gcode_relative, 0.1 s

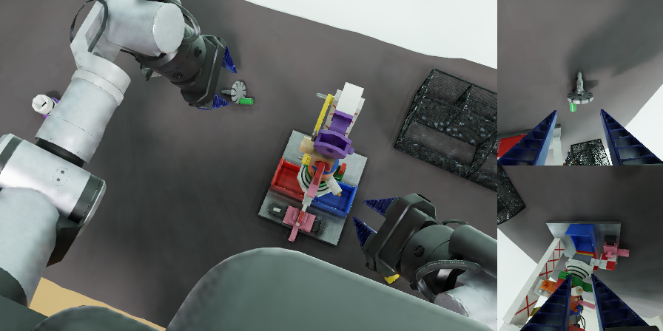R 348 -83 139, 41 41 -81, -91 21 -36, 29. L 515 218 63, 27 -30 -91, 96 14 24, 61. Camera 114 21 892, 30 12 -95, 36 -93 0

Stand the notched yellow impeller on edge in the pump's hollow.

T1 G91 G1 X0.3 Y-6.1 Z-7.1 A0.4 B3.0 C-5.3 S29.6
